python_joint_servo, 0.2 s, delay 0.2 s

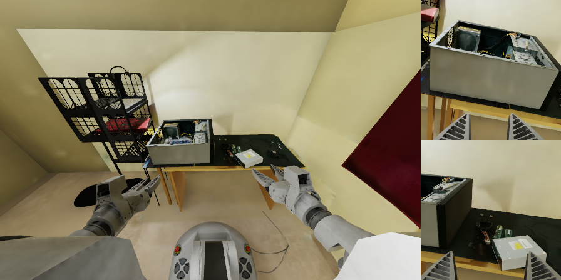R joints -136 -4 6 -166 0 -28 7, 247 -215 282, 94 11 -33, 14 -99 9, 79. L joints 139 -10 -17 -167 -21 35 -10, 216 263 258, 91 -5 -40, 4 -97 22, 42. Base. Camera -116 23 676, 84 -1 -55, -1 -100 0
right.servo_j([-2.370, -0.072, 0.108, -2.894, -0.001, -0.497, 0.128])
right.gripper.move(0.079)
left.servo_j([2.424, -0.166, -0.299, -2.919, -0.373, 0.603, -0.175])
left.gripper.move(0.042)
base.move(0.000, 0.000, 0.000)

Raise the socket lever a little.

right.servo_j([-2.203, -0.235, 0.071, -2.868, -0.083, -0.625, 0.184])
right.gripper.move(0.081)
left.servo_j([2.356, -0.058, -0.431, -2.945, -0.431, 0.728, -0.181])
left.gripper.move(0.035)
